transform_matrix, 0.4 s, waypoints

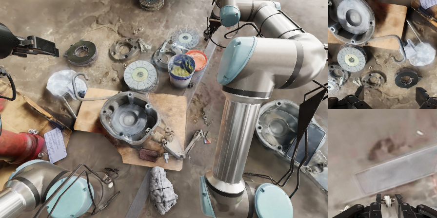R 826 -211 22, 8 11 -99, -73 68 1, 26. L 377 364 397, 48 0 -88, -2 100 -1, 88. Camera 78 5 744, 37 4 -93, 3 -100 -3
right matrix: -0.677 -0.732 0.080 0.826 -0.724 0.681 0.107 -0.211 -0.133 0.015 -0.991 0.022; gripper: 0.026
left matrix: -0.877 -0.018 0.480 0.377 -0.020 1.000 0.001 0.364 -0.480 -0.009 -0.877 0.397; gripper: 0.088

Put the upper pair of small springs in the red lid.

right matrix: -0.672 -0.735 0.096 0.825 -0.727 0.678 0.106 -0.214 -0.143 0.001 -0.990 0.079; gripper: 0.000
